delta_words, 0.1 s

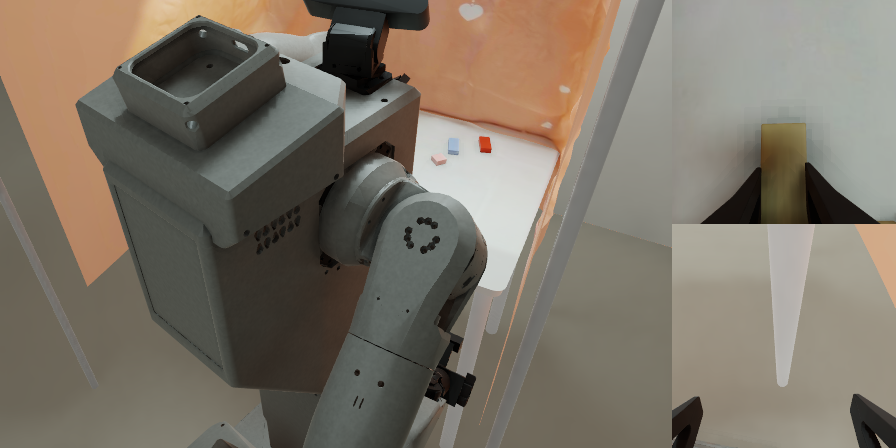R 241 1104 750, 40 61 68, 86 0 -51, 89. L 154 888 1425, 52 82 -23, -42 1 -91, 25. Base. Head 22 52. Camera 912, 0 67 74, 100 0 0

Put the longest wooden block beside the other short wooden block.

L left 1 down 1 away 1 open 14 B500500500
